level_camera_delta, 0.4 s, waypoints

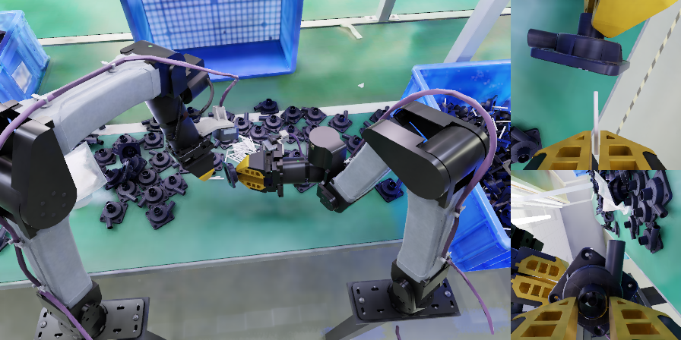R -29 588 382, -100 7 1, 7 98 -18, 17. L -103 556 357, 33 89 -31, 52 -45 -73, 1. Camera 719, 0 84 55, 100 0 0

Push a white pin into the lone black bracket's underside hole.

R500499500500500501483 L512511506496499502499
